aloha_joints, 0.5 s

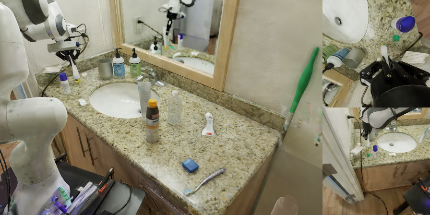R joints 38 28 -8 -97 -3 139 2, 637 366 132, 25 4 -97, -50 86 -9, 14. Camera -312 -538 650, 77 30 -56, 36 -93 0
[0.669, 0.487, -0.144, -1.686, -0.050, 2.418, 0.026, 0.16]

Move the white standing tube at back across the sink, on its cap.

[0.667, 0.519, -0.140, -1.682, -0.047, 2.462, 0.024, 0.01]
